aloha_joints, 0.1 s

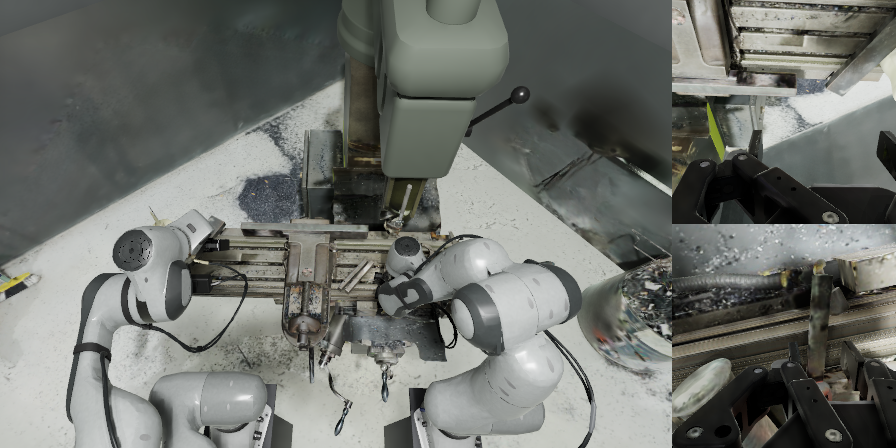R joints 0 10 18 -154 -15 164 46, 390 -164 36, 3 -1 -100, 22 98 0, 36. L joints 1 -63 9 -160 5 126 6, 354 366 408, 49 0 -87, -2 100 -1, 87. Camera -86 24 1263, 51 1 -86, 3 -100 1
[0.026, -1.096, 0.163, -2.785, 0.086, 2.204, 0.105, 0.99, -0.003, 0.175, 0.309, -2.687, -0.269, 2.865, 0.799, 0.41]

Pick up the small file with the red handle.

[0.026, -1.096, 0.163, -2.785, 0.086, 2.204, 0.105, 0.99, 0.017, 0.204, 0.280, -2.679, -0.314, 2.886, 0.834, 0.42]
